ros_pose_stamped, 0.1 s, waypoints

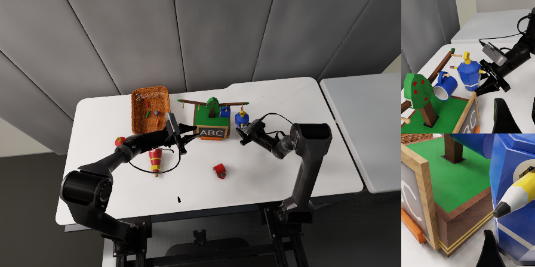R 417 -205 68, 76 53 -39, 59 -81 6, 43. L 315 16 249, 28 -93 -23, -96 -26 -9, 24. Camera -80 21 982, 47 -3 -88, -9 -100 -1
right_pose: {position: {x: 0.4173, y: -0.2050, z: 0.0677}, orientation: {x: -0.787, y: -0.273, z: -0.532, w: 0.149}}
right_gripper: {position: 0.0430}
left_pose: {position: {x: 0.3147, y: 0.0159, z: 0.2486}, orientation: {x: 0.606, y: -0.500, z: 0.513, w: 0.346}}
left_gripper: {position: 0.0242}

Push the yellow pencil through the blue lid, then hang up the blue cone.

right_pose: {position: {x: 0.4243, y: -0.2065, z: 0.0656}, orientation: {x: -0.789, y: -0.274, z: -0.526, w: 0.157}}
right_gripper: {position: 0.0299}
left_pose: {position: {x: 0.3150, y: 0.0157, z: 0.2486}, orientation: {x: 0.603, y: -0.505, z: 0.513, w: 0.345}}
left_gripper: {position: 0.0238}
